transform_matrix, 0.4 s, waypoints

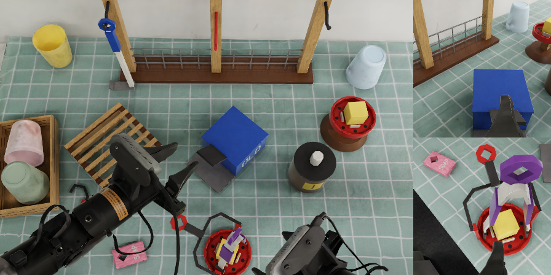R 107 -93 182, 44 52 -73, 75 -66 -2, 66. L 258 57 200, 66 -67 -34, -70 -71 4, 44. Camera -4 -1 862, 41 2 -91, 2 -100 -2
right matrix: 0.487 0.755 0.439 0.107 0.543 -0.656 0.524 -0.093 0.684 -0.017 -0.730 0.182; gripper: 0.066
left matrix: 0.275 -0.699 0.660 0.258 -0.211 -0.714 -0.668 0.057 0.938 0.044 -0.344 0.200; gripper: 0.044

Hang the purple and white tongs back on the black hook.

right matrix: 0.438 0.790 0.430 0.107 0.569 -0.613 0.548 -0.066 0.696 0.005 -0.718 0.160; gripper: 0.065
left matrix: 0.354 -0.571 0.741 0.220 -0.244 -0.821 -0.517 0.141 0.903 0.002 -0.430 0.202
